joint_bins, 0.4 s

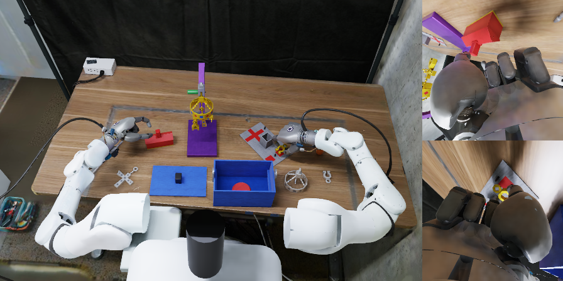R joints -24 -59 -42 -77 -55 44 0, 561 -233 42, 4 18 -98, -74 -65 -15, 25, tips 11 -142 238, 15 -180 241, 17 -136 140, 37 -141 133, 51 -143 120. L joints 61 46 4 -82 8 -21 -9, 554 306 100, 27 -72 -64, 94 33 4, 33, tips -38 142 238, -36 183 239, -8 145 143, 13 145 141, 30 153 122. Camera -339 -14 1292, 59 5 -81, 9 -100 1

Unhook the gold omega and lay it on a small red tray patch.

139 139 122 153 130 140 129 0 128 128 128 128 128 128 128 128 128 128 128 128 128 128 128 128 128 128 128 128 128 128 94 128 128 128 128 128 128 128 128 128 128 128 128 128 128 128
